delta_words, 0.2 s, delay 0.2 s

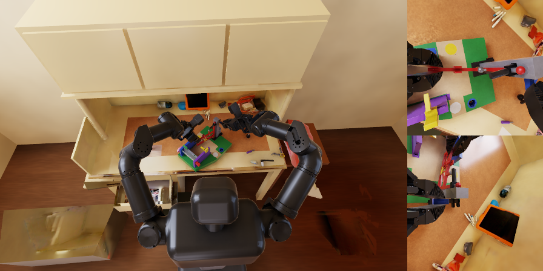R 110 1061 792, -52 69 50, 69 -1 72, 11. L -49 1138 726, 37 89 26, 58 0 -82, 7. Camera 1249, -1 83 55, 100 1 0

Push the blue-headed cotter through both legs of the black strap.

R left 7 away 7 tipaway 0 close 11 L right 0 close 7
